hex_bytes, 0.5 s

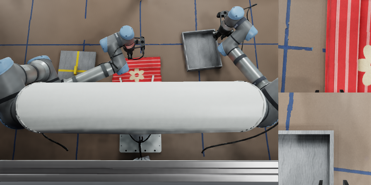R 516 1510 754, 0 100 0, 99 0 11, 36. L -75 1516 642, 2 100 0, 8 0 -100, 37. Camera 1602, -1 97 24, 100 1 0

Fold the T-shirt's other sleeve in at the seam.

80080080080080080098B7FE7F87FC80980480895E
